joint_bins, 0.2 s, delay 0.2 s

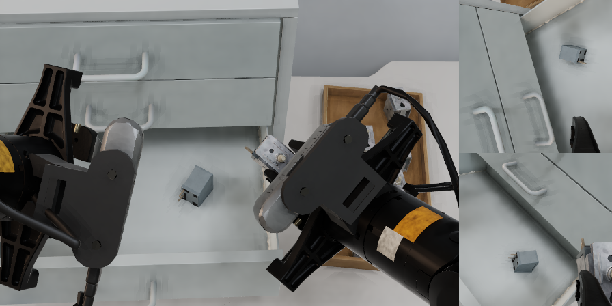R joints 33 85 -44 10 -12 -36, 352 -63 274, 75 51 -42, 65 -65 39, 25. L joints -36 84 -64 -7 37 86, 328 95 294, 53 -39 -76, -74 23 -63, 32. Camera -1 -3 765, 60 -1 -80, -1 -100 1

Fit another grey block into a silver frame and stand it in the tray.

119 135 115 131 142 133 0 126 132 128 131 125 108 85
